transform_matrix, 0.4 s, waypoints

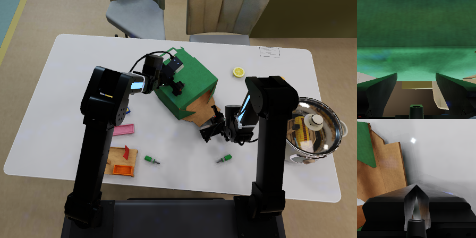R 375 -176 17, 54 28 -79, -70 -37 -61, 0. L 521 -22 136, 44 -60 -67, 81 59 -1, 70. Camera -3 -4 912, 40 -2 -92, -4 -100 0
right matrix: 0.465 -0.701 0.541 0.375 -0.885 -0.374 0.275 -0.176 0.009 -0.607 -0.795 0.017; gripper: 0.000
left matrix: -0.398 0.805 0.440 0.521 0.534 0.593 -0.603 -0.022 -0.746 -0.005 -0.666 0.136; gripper: 0.070

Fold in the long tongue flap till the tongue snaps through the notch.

right matrix: 0.471 -0.706 0.529 0.383 -0.882 -0.375 0.285 -0.164 -0.003 -0.601 -0.799 0.015
left matrix: -0.446 0.796 0.409 0.504 0.550 0.604 -0.577 -0.011 -0.706 -0.032 -0.707 0.114
